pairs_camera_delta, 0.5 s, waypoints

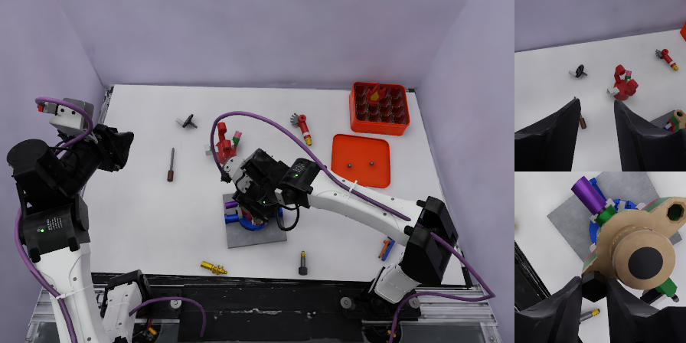R 0 96 880, -44 24 86, 47 -76 45, 20. L -275 -77 700, 30 -75 59, 95 21 -22, 32. Camera 965, 0 -51 -86

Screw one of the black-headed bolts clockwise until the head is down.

R: position x=+1 y=-2 z=+0 rotation rx=-0.4 ry=+10.3 rz=+17.6 grip=-6 | L: position x=+0 y=+0 z=+0 rotation rx=+0.1 ry=-0.4 rz=+0.1 grip=-1
